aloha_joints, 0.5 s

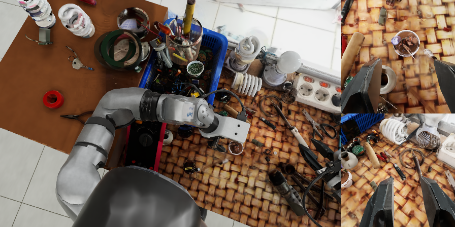R joints -5 -73 -3 21 52 5 64, 286 -293 126, 61 63 -48, 71 -71 -2, 29. L joints -75 23 -58 -6 -51 65 -21, 232 -111 76, -3 -66 -75, -100 0 4, 57. Camera 112 6 689, 20 8 -98, 38 -92 0
[-1.309, 0.403, -1.013, -0.103, -0.890, 1.128, -0.364, 0.71, -0.084, -1.272, -0.058, 0.361, 0.914, 0.090, 1.122, 0.36]

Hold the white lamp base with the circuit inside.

[-1.319, 0.370, -1.070, -0.069, -0.834, 1.076, -0.389, 0.70, -0.084, -1.272, -0.058, 0.361, 0.914, 0.090, 1.122, 0.37]
